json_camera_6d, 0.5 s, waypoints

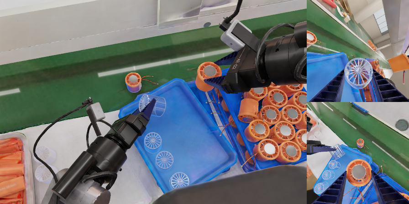R 139 -72 615, -62 -2 79, 51 -78 38, 54. L -16 5 707, 48 -70 52, 52 -25 -82, 53. Camera 885, 0 -37 -93
{"right": {"position": [0.139, -0.072, 0.615], "rotation": [-0.605, -0.631, -0.486, 0.505, -0.776, 0.378], "gripper": 0.054}, "left": {"position": [-0.016, 0.005, 0.707], "rotation": [-0.707, -0.664, -0.245, 0.518, -0.251, -0.818], "gripper": 0.053}}

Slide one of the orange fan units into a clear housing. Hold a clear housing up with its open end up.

{"right": {"position": [0.099, -0.064, 0.580], "rotation": [-0.609, -0.625, -0.489, 0.499, -0.781, 0.376], "gripper": 0.013}, "left": {"position": [-0.026, -0.006, 0.690], "rotation": [-0.826, -0.486, 0.285, -0.046, -0.446, -0.894], "gripper": 0.012}}
